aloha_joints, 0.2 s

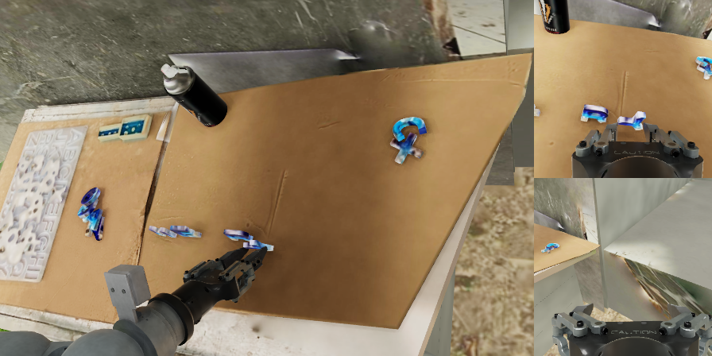R joints -108 44 86 87 30 -7 -71, 296 -557 223, 70 41 -58, 51 -86 1, 101. L joints 42 -26 54 -126 -75 -15 -55, 314 172 56, 67 -12 -73, 2 -98 17, 36. Camera 175 -202 704, 33 47 -82, 18 -88 -44
[0.729, -0.449, 0.943, -2.197, -1.300, -0.256, -0.965, 0.36, -1.880, 0.766, 1.499, 1.513, 0.532, -0.131, -1.237, 1.00]

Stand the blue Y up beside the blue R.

[0.729, -0.444, 0.939, -2.204, -1.297, -0.250, -0.965, 0.35, -1.880, 0.766, 1.499, 1.513, 0.532, -0.131, -1.237, 1.00]
